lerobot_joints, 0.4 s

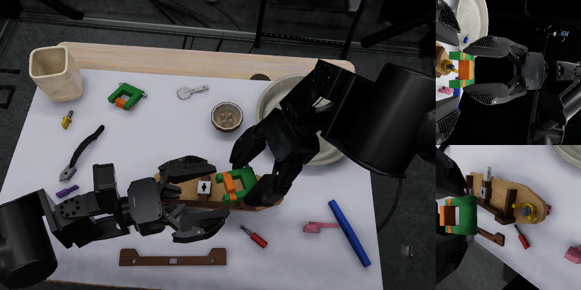R joints -83 -42 80 -113 139 -47 -65, 350 -6 163, -34 48 -81, -92 -34 18, 55. L joints -32 72 -74 -123 58 -18 -17, 338 23 167, 32 -94 -7, -92 -33 18, 75. Camera 155 21 759, 41 3 -91, 7 -100 0
{"right_j1.pos": -83.3, "right_j2.pos": -42.0, "right_j3.pos": 80.5, "right_j4.pos": -112.7, "right_j5.pos": 139.2, "right_j6.pos": -46.9, "right_j7.pos": -65.3, "right_grip.pos": 66, "left_j1.pos": -32.4, "left_j2.pos": 71.8, "left_j3.pos": -73.7, "left_j4.pos": -123.4, "left_j5.pos": 58.2, "left_j6.pos": -17.7, "left_j7.pos": -16.9, "left_grip.pos": 91}

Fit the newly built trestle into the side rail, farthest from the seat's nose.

{"right_j1.pos": -83.3, "right_j2.pos": -42.0, "right_j3.pos": 80.5, "right_j4.pos": -112.7, "right_j5.pos": 139.2, "right_j6.pos": -46.9, "right_j7.pos": -65.3, "right_grip.pos": 16, "left_j1.pos": -32.7, "left_j2.pos": 70.9, "left_j3.pos": -73.7, "left_j4.pos": -123.2, "left_j5.pos": 58.0, "left_j6.pos": -16.8, "left_j7.pos": -16.3, "left_grip.pos": 92}
